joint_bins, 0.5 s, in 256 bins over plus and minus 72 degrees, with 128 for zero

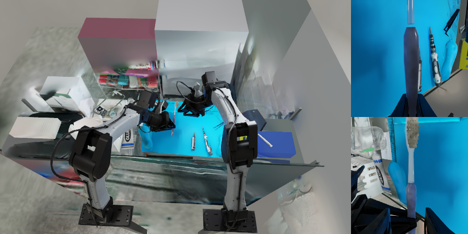R joints 11 122 106 -60 -43 20, 427 -49 138, 3 71 -71, -5 -71 -71, 34. L joints -21 108 76 -31 37 -32, 370 -2 98, 12 -69 -72, -2 -72 69, 10. Camera -99 -42 938, 53 3 -85, 4 -100 -1

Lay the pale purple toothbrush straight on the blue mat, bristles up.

128 128 128 128 128 128 88 128 128 128 128 128 128 0
